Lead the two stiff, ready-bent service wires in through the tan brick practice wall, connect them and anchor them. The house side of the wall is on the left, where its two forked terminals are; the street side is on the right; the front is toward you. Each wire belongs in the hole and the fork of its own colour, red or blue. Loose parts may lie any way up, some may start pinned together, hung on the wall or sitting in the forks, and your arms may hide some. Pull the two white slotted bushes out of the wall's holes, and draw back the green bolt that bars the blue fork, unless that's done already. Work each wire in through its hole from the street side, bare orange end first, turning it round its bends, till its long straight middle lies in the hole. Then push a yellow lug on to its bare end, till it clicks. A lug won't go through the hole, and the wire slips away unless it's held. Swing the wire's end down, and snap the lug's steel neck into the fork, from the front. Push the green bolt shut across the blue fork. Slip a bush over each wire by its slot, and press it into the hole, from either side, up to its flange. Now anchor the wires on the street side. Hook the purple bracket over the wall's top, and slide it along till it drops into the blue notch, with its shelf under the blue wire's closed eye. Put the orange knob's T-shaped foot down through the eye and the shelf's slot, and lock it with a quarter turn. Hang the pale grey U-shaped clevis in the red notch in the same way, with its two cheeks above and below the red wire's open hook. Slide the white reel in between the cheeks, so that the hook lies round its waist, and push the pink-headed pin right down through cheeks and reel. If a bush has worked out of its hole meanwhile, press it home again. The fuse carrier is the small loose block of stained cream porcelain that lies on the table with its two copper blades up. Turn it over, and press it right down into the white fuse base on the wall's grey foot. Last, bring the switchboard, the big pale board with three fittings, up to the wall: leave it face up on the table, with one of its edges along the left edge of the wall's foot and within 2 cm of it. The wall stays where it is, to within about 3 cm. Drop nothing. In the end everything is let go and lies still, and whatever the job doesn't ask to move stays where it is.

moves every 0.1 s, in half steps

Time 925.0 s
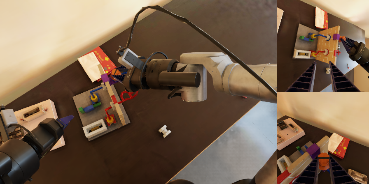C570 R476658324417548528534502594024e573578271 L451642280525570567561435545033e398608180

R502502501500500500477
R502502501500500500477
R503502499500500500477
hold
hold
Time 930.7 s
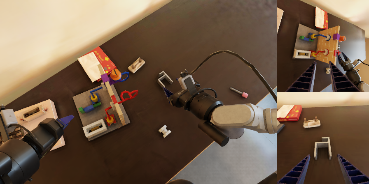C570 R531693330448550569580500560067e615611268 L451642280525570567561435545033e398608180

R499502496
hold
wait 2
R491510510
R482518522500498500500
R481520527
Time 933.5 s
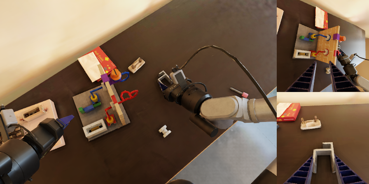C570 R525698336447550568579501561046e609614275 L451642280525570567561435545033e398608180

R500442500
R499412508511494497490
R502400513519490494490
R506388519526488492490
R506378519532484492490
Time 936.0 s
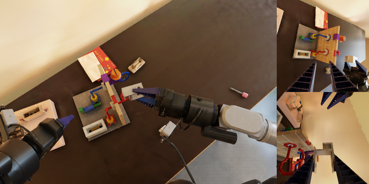C570 R493649299401499516503400508046e623648255 L451642280525570567561435545033e398608180

R466558449518482495490
R476542463511486497490
R488520486505494497490
R496506499
hold
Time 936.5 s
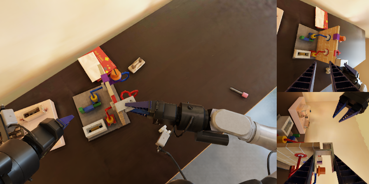C570 R488656292400500508500400501046e620655256 L451642280525570567561435545033e398608180

hold
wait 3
R494508498
R489516496499498502490
R492524498
R497530501
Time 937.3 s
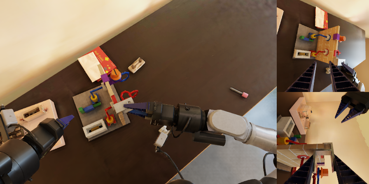C570 R487659292400499507501400501046e619658257 L451642280525570567561435545033e398608180

R495526509495500496490
R493516517489498494490
R489506522491498495490
R488504523493500496490
R493502515
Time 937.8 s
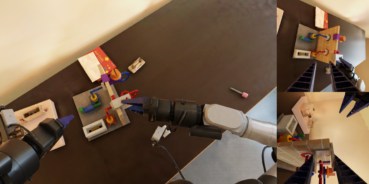C570 R485662296400503507497400508046e617656261 L451642280525570567561435545033e398608180

R494502511
R494504513
R494502513
R494502511
R495502509
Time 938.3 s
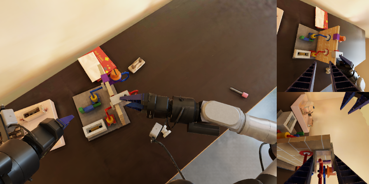C570 R483663299400504507497400508046e615656263 L451642280525570567561435545033e398608180

R495502509501500503490
R495502509
R499504504510500503490
R499506502517500507490
R500506500509500505490
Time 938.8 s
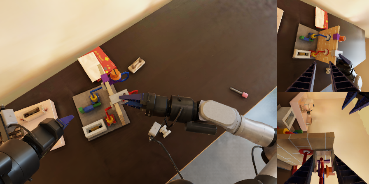C570 R483664301400499507501400501046e613662261 L451642280525570567561435545033e398608180

hold
hold
hold
hold
R500500500500500500514
R500500500500500500513
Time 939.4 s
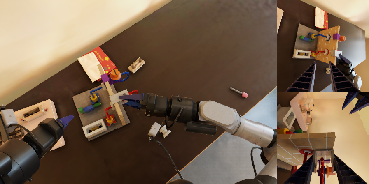C570 R483664301400499507501400501052e613663260 L451642280525570567561435545033e398608180

R500500500500500500511
hold
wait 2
R530500499
R560500496
R564508496504496489500
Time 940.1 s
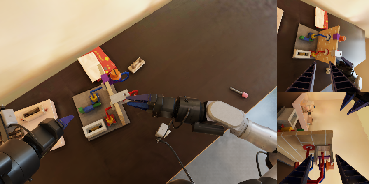C570 R490664300400501506499400501058e617660256 L451642280525570567561435545033e398608180

R557514491507492479500
R547522486512486462500
R540534479515482448500
R537530476520478444500
R536534474519478443500
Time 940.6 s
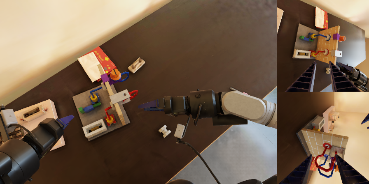C570 R502672295409542494460410486058e623631261 L451642280525570567561435545033e398608180

R537534476519478443500
R537532476520478444500
R537528478520478445500
R535528476520476445500
R533528477520476445500
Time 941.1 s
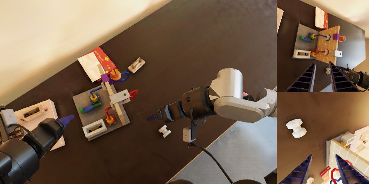C570 R513682289447584490424447461058e615619270 L451642280525570567561435545033e398608180

R531526476517476447500
R531526476517476447500
R533526477518476445500
R528524478515478452500e414484552
R525520481513482460500e424444532
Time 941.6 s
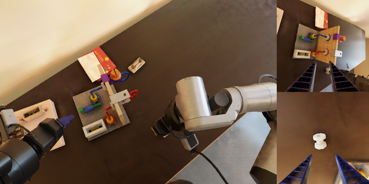C570 R522689283493600497419493442058e596623285 L451642280525570567561435545033e398608180

R517512493510490476500
R505502497502496492500
hold
hold
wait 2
R498518499500498500500
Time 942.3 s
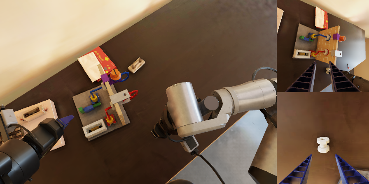C570 R524691282500600500421500439058e592619287 L451642280525570567561435545033e398608180

R498536499500496500500
R502542494
R501538496500496500500e501490498
R501536496e499480497
R504530501
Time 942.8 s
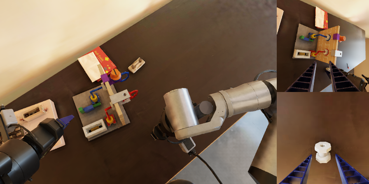C570 R524700282500600500423500437058e591619287 L451642280525570567561435545033e398608180

R503518499
R499506496
hold
hold
R500502500498500499460
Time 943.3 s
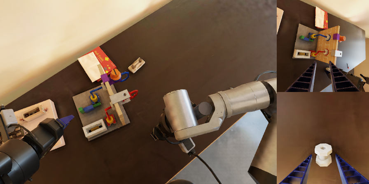C570 R524701282500600500423500437051e591619287 L451642280525570567561435545033e398608180

R500502500498500499460
R500502500500502500460
R501500498500500500467
R501500498500500500467
R501502498500500500467
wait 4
R501472498
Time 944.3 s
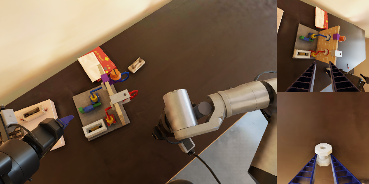C570 R524701282500600500422500437034e591619287 L451642280525570567561435545033e398608180

R501444498
R490446518
R484464530e494462494
R476478547503498505490e494466494
R471484564505498510490
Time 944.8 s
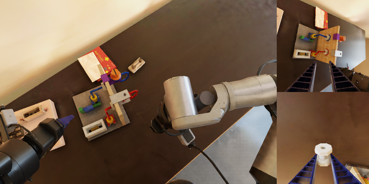C570 R520691288498600501424499435034e592611285 L451642280525570567561435545033e398608180

R475474551514494528490
R478460535522488543490
R485452514526482548490
R487448508527482553490
R487450500527482553490
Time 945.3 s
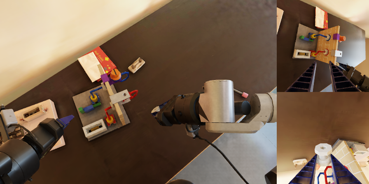C570 R514679296455587519437484424034e612608270 L451642280525570567561435545033e398608180

R485452499529482554490
R482460492527480553490
R480468489525482552490
R479472487521480551490
R490490486512490529490
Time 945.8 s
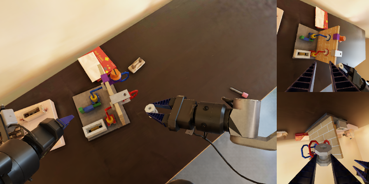C570 R508668294417551523462480410034e622606254 L451642280525570567561435545033e398608180

R489490496515496530490
R466470489526488550490
R459466489532486563490e468546580
R457484503522490549490
R446496510512492529490
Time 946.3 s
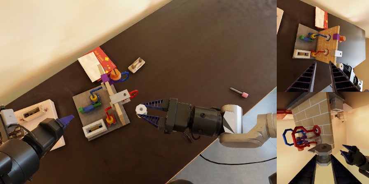C570 R498662292402511519479487403034e617614267 L451642280525570567561435545033e398608180

R442496517506496513490
R445498520
R467496512e486522517
R491496503e502514501
hold
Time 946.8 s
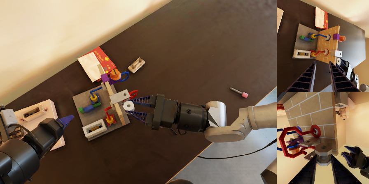C570 R489662295402508518481488403034e611620275 L451642280525570567561435545033e398608180

hold
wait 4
R501502504497500503490
R500504506496502505490
R498504508
R495502509
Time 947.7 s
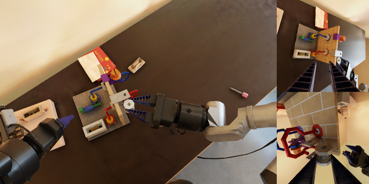C570 R489662297402506519480486403034e610621276 L451642280525570567561435545033e398608180

R495500509
R496498505502500501490
R497496503505500504490
R497496501507498504490e502516501
R497500503511500506490e499522504
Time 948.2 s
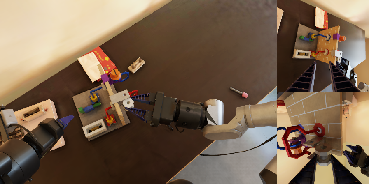C570 R488661298402503519481490402034e610623276 L451642280525570567561435545033e398608180

R495502509517502507490
R492502512513500506490
R493502517505500504490
R493500517
R494498513
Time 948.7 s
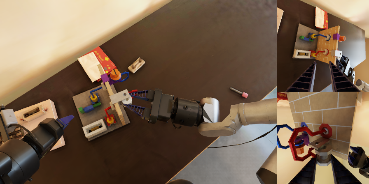C570 R487662301402498520480496402034e607627278 L451642280525570567561435545033e398608180

R494498511
R494498506
R494498504
R494498506
R493500508
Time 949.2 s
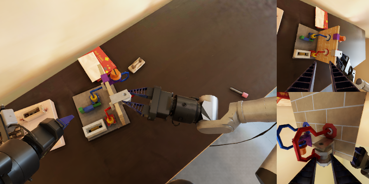C570 R486662304402497520480496402034e606627279 L451642280525570567561435545033e398608180

R491500508
R494498504
hold
hold
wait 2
R499500497500500500514
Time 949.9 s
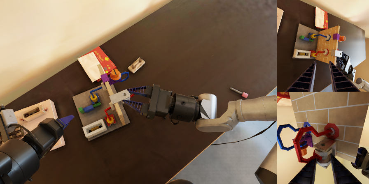C570 R485662305402497520480497402034e606627280 L451642280525570567561435545033e398608180

R499500497500500500509
R499500497500500500507
hold
hold
hold
R527502494
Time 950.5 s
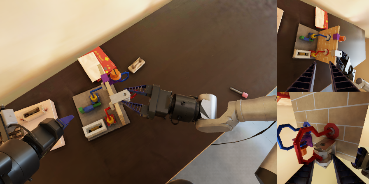C570 R486661304402497519481497402043e607626279 L451642280525570567561435545033e398608180

R554502488
R577512496496502492500
R584518500494504486500
R598524509492506474500
R606528511486508466500
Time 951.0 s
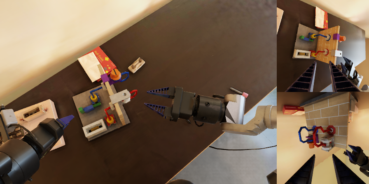C570 R508665304403512521478494403043e618616266 L451642280525570567561435545033e398608180

R610526519488510467500
R608526516488510467500
R609528521488510465500
R608524523488510465500
R614528524488510465500e493444458
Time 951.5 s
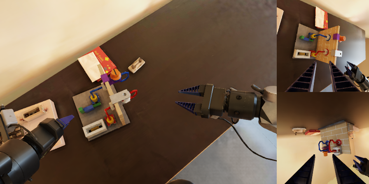C570 R536673308414545525468490406043e625602247 L451642280525570567561435545033e398608180

R617528523489510463500e481442473
R618532519486508460500
R618528519485508462500
R620528520487510462500
R622528521487510462500e458452520
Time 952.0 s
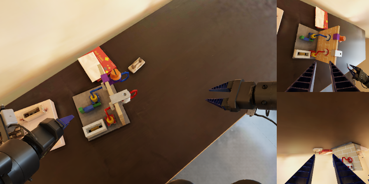C570 R567680312437574523457491410043e619591244 L451642280525570567561435545033e398608180

R622528521485510462500e450454536
R623534517484508459500
R621530516485508462500
R618526517485510462500e454484550
R615526516486510464500e450488557
